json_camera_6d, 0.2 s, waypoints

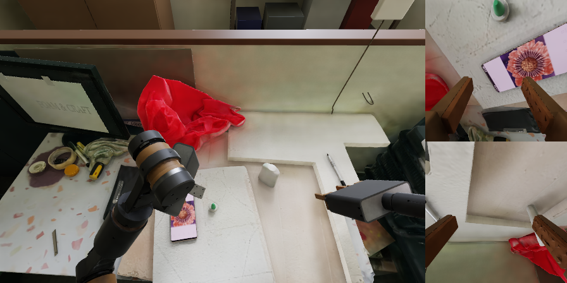R 323 140 555, -24 12 96, -94 23 -27, 66. L -69 134 540, 9 45 89, -34 85 -40, 42. Base. Camera 646, -3 -61 -79
{"right": {"position": [0.323, 0.140, 0.555], "rotation": [0.248, 0.967, -0.054, -0.938, 0.225, -0.265], "gripper": 0.066}, "left": {"position": [-0.069, 0.134, 0.540], "rotation": [0.935, 0.268, -0.233, -0.344, 0.849, -0.400], "gripper": 0.042}, "base": [0.000, 0.000, 0.000]}

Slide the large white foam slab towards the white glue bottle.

{"right": {"position": [0.342, 0.148, 0.560], "rotation": [0.120, 0.970, -0.213, -0.987, 0.094, -0.130], "gripper": 0.066}, "left": {"position": [-0.069, 0.134, 0.540], "rotation": [0.935, 0.263, -0.236, -0.341, 0.847, -0.408], "gripper": 0.042}, "base": [0.000, 0.000, 0.001]}
